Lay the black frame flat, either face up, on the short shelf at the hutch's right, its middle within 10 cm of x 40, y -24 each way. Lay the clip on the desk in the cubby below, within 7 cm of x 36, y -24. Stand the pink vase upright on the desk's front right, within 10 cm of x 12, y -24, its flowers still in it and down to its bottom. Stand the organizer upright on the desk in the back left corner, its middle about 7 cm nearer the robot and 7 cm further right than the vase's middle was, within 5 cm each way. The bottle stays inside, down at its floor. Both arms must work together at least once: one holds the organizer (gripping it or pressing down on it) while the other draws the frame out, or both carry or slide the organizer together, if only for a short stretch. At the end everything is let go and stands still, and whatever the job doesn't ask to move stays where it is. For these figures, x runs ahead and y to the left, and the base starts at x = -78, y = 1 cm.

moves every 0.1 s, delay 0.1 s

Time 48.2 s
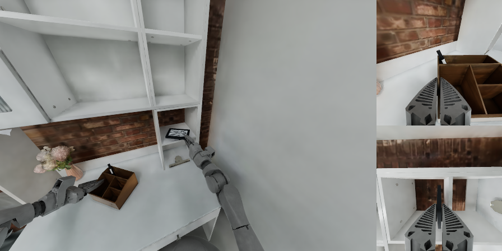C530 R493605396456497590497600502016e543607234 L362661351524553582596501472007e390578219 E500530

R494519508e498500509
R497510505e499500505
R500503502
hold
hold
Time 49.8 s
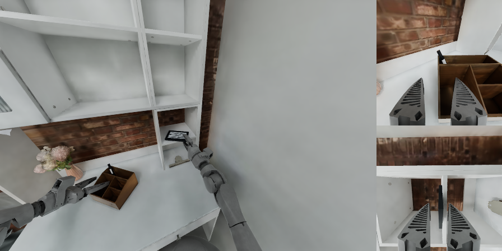C530 R491610398456498590497600501058e542607235 L362661351524553582596500472097e390578220 E500530

hold
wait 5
R509502497500501500500e501500495
R533507488499505499500e502499480
R561515473498510498500e503497460
R582522458497513496500e505493444
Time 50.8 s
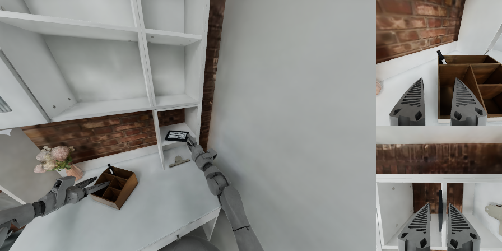C530 R502611396461498592498600501058e543606231 L362661351524553582596500472097e390578220 E500530

R592524445497514493500e506487435
R589519437497513490500e507482433
R578513437496511489500e507478438
R559508446496508490500e505478450
R534504464497504493500e503484468
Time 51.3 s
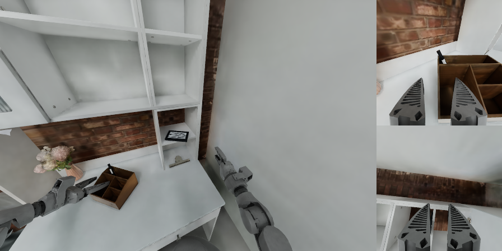C530 R546617371483505598514599497058e546601204 L362661351524553582596500472097e390578220 E500530

R511503483498501497500e501492486
R500502494
R499502498
R499501499
R498501499
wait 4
L499496499500499500500e501501496
L496487498502496499500e507504486
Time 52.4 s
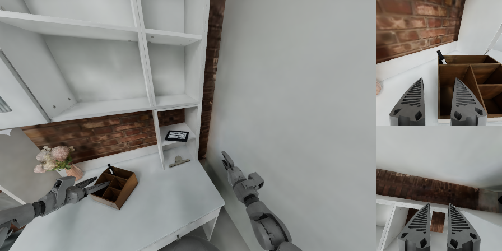C530 R552618365486508599518598495058e547597197 L362660351524552582596501472097e390578218 E500530

L488477492504491498500e514508473
L481473483504487499500e520509463
L476472474503486500500e523507460
L477477470501488501500e521504465
L483486476500492501500e515502477
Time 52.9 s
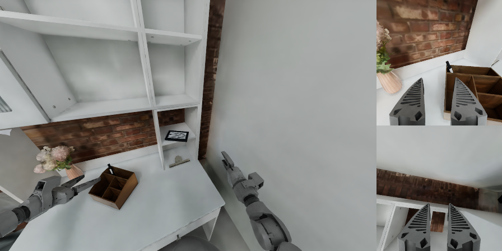C530 R552618365486508599518598495058e547597197 L353646345508546589599503489097e397581206 E500530

L493497488499496500500e507501490
L497502495
L498501498
L498501498
L498501498
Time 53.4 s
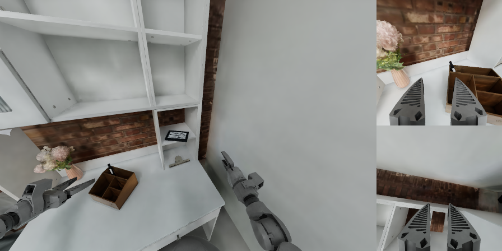C530 R552618365486508599518598495058e547597197 L351644341504546589600503494097e401582201 E500530

L497501498
L498501499
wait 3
L489500502501497501500e502504504
L464502508504489502500e507514511
L436505513507479503500e515527523
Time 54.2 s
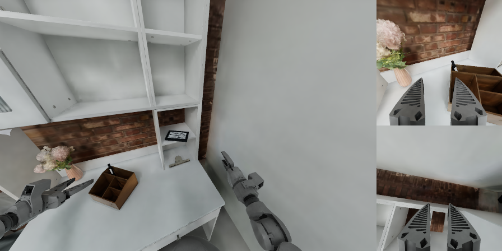C530 R552618365486508599518598495058e547597197 L346644341499546589600504499097e402584203 E500530

L423510515509473503500e523537536
L427518516510470501500e528540547
L444525519509471499500e530537553
L466529522508475497500e529530554
L485525524506482496500e524521547
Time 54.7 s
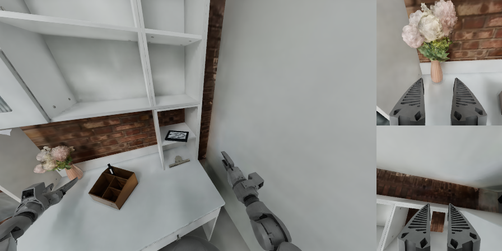C530 R552618365486508599518598495058e547597197 L312655345456536582589506545097e412598219 E500530

L497515520504489497500e515512532
L501503512503496499500e507505515
L502499506
L501498503
L501497502
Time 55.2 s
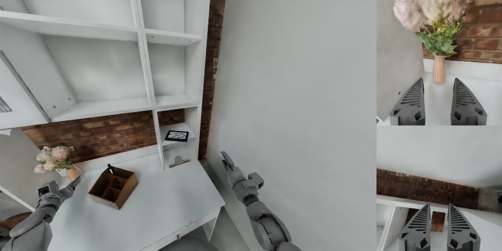C530 R552618365486508599518598495058e547597197 L309661350446534577582501557097e418603231 E500530

L501497502
L500497502
L500497502
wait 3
L499500502e498499502
L496502508e494498508
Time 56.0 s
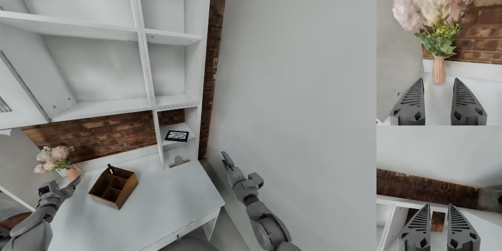C530 R552618365486508599518598495058e547597197 L309661351446534577582501557097e417603232 E500530

L492505515e488495516
L489505522e483492523
L486504526e479488528
L484502527e477485531
L483499525e476482531
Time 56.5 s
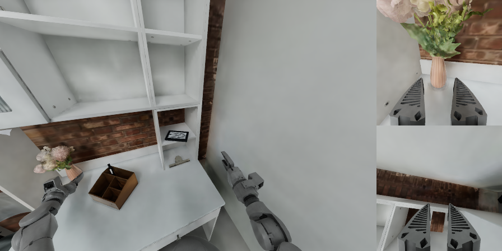C530 R552618365486508599518598495058e547597197 L304664360446534577582501557097e410599242 E500530

L483496523e477480529
L484495519e479479526
L487494515e482481521
L491494511e487485515
L494496507e492490509
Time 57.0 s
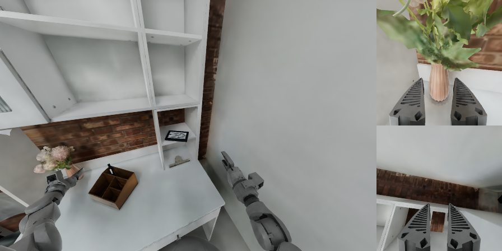C530 R552618365486508599518598495058e547597197 L297663367446534577582501557097e401591252 E500530

L498497504e496495504
L499498502
L499502499
L499503498
hold
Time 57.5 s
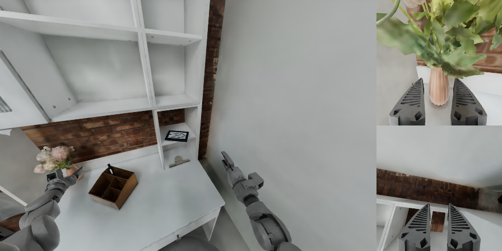C530 R552618365486508599518598495058e547597197 L296662369446533578582501557097e399589255 E500530

hold
L501503499
L501503499
L501502499
L500501500500500499460
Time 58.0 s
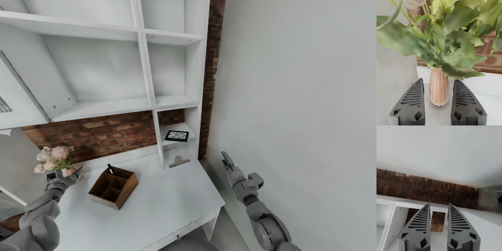C530 R552618365486508599518598495058e547597197 L296662369446533577582501557097e399589255 E500530

L500501500500500499460
L500500500500500500460
L500500500500500500460
L500499500500500500460
L500499500500500500460
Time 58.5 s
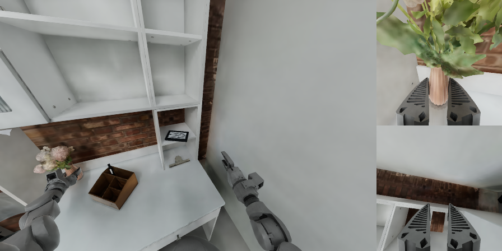C530 R552618365486508599518598495058e547597197 L296662369446534577582500557063e399589254 E500530

hold
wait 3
Le500500500
L500498498e501502497
L501496496500502501490e502504492
L503495494500503502490e504506488
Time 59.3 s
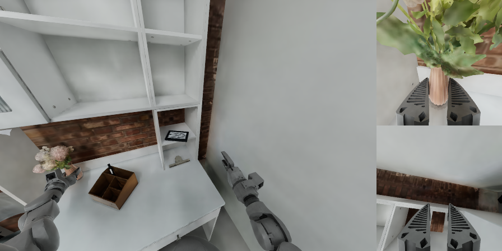C530 R552618365486508599518598495058e547597197 L296661368447533578582500557063e400590253 E500530

L504493492501504502490e505508484
L508490490501505502490e507510479
L511488488500505502490e508511474
L516486487500506502490e509511469
L522485486500508502490e509510467
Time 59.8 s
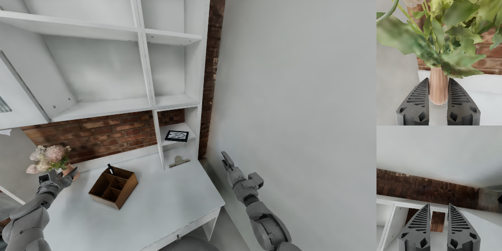C530 R552618365486508599518598495058e547597197 L299654364451530582586502550063e403594244 E500530

L528482485501510502490e510508464
L533479484501510502490e511507461
L539477483500511502490e512505459
L546476482500512501490e512502457
L552474481500513501490e512499455
